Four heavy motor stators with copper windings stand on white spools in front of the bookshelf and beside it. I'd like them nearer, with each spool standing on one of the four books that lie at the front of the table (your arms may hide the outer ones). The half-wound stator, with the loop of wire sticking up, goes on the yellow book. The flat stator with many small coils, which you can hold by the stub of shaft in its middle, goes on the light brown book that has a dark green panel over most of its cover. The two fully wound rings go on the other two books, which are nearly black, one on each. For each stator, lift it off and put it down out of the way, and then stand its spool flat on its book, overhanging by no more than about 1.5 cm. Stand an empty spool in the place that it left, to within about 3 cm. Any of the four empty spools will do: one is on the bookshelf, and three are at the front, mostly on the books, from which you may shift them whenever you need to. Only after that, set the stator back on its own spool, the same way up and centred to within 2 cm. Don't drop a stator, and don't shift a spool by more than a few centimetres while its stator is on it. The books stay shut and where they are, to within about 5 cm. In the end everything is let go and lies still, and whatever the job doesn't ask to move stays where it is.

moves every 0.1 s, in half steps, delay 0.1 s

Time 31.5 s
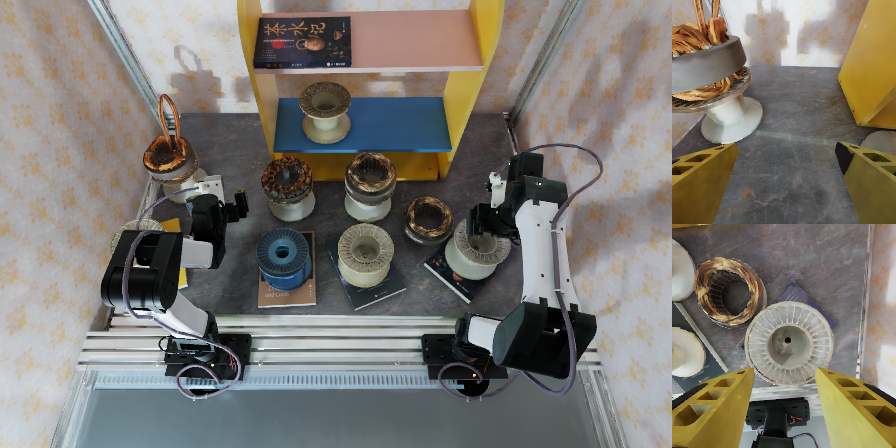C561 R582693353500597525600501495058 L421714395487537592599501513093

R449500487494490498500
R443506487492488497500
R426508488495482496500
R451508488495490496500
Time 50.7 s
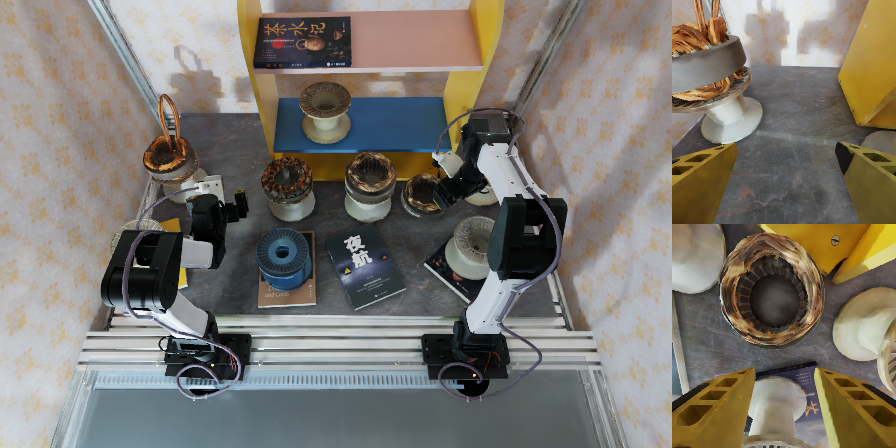C561 R575711385492599514586500551056 L421714395487537592599501513093

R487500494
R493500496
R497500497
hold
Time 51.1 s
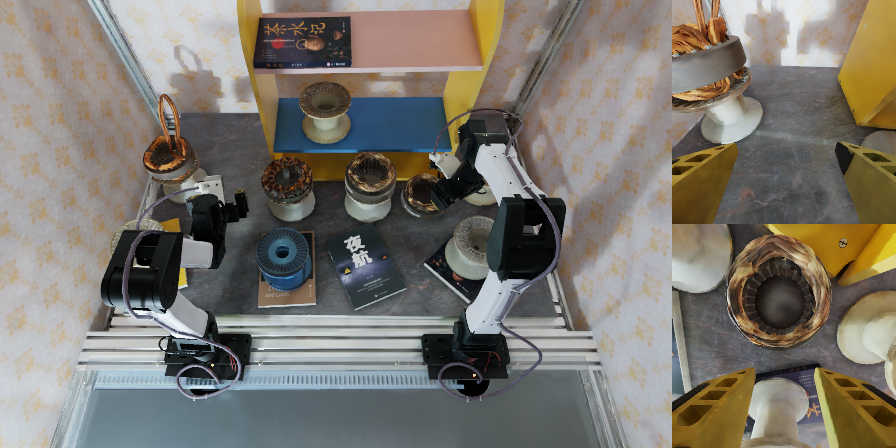C561 R573711385491599513585501552056 L421714395487537592599501513093

hold
R497496501498516499500
R496494505496530499500
R496492507496544499500
R501490511497554497500
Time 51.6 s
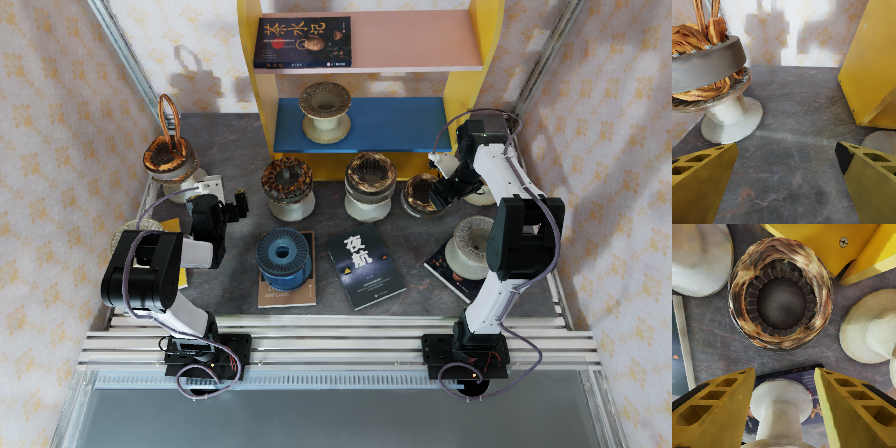C561 R571711385491599513589502546056 L421714395487537592599501513093

R506488513499560496500
R510488514501564492500
R513488517503564491500
R514486520504564489500
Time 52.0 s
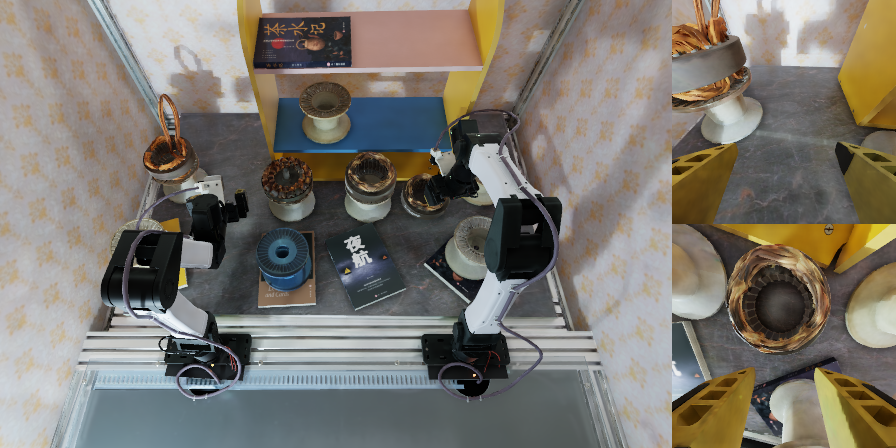C561 R570711385493599513597504523056 L421714395487537592599501513093

R516486522508566488500
R515486524510566489500
R517488525513566487500
R517488525513566487500
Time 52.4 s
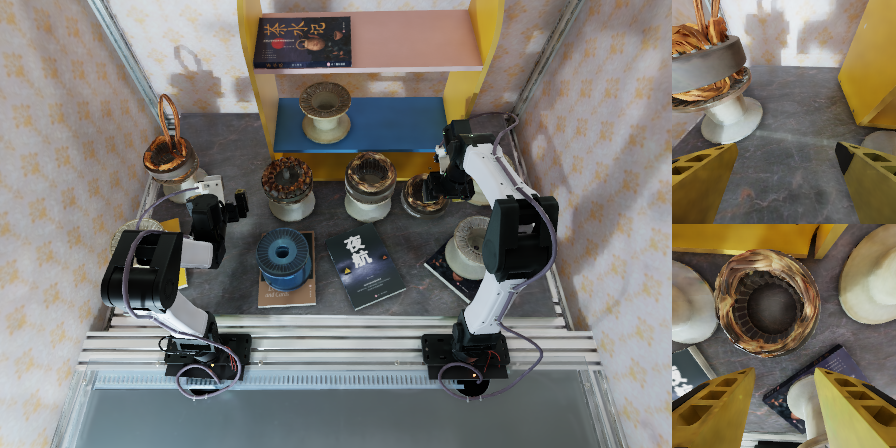C561 R569711385499599514600501497056 L421714395487537592599501513093

R519490525515566488500
R519490525517566489500
R521494526518566489500
R519496524519566487500
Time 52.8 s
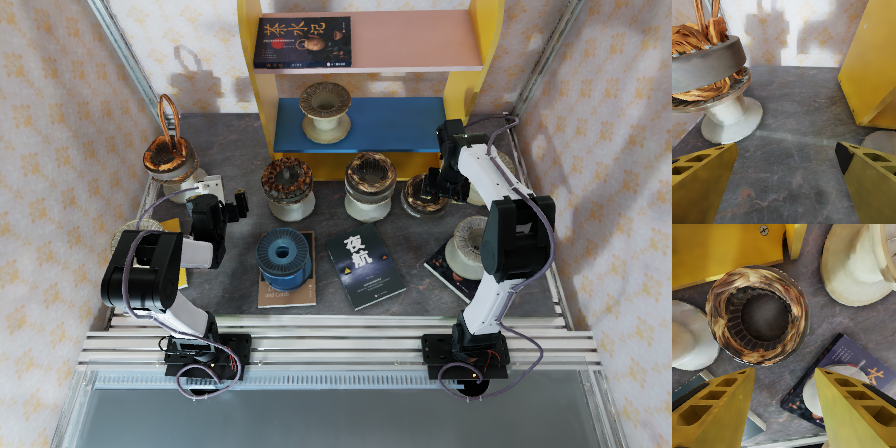C561 R569711387505598517595500470056 L421714395487537592599501513093

R520500522519564487500
R521504518518564489500
R525502515516550491500
R525500515512536489500
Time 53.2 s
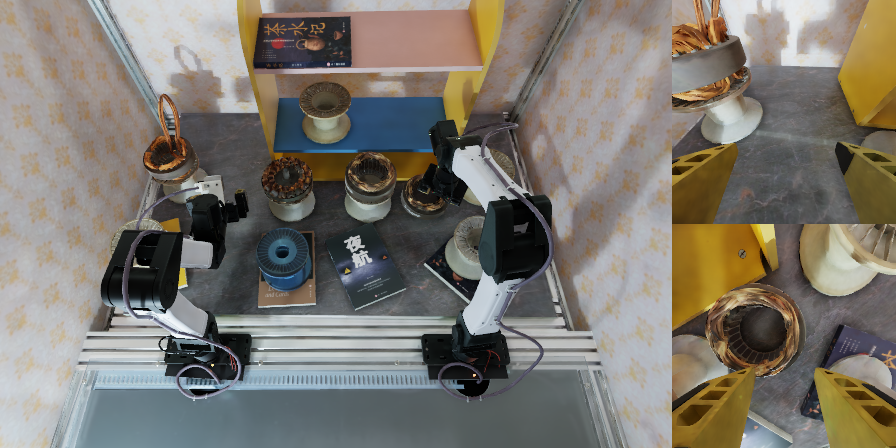C561 R569712388511597520585501448056 L421714395487537592599501513093

R523496512510522489500
R521494512508516490500
R520496511506512489500
R518496508506510489500
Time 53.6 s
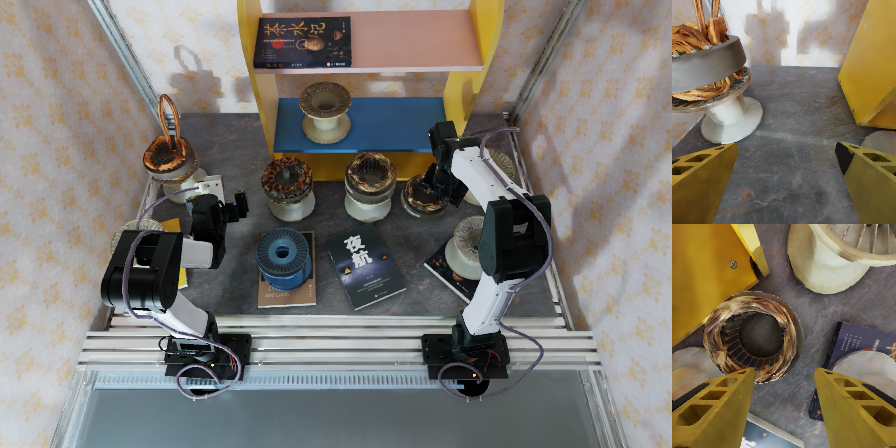C561 R569712389514597521582501442056 L421714395487537592599501513093

R516496510505508491500
R513498506504506493500
R507498504
hold
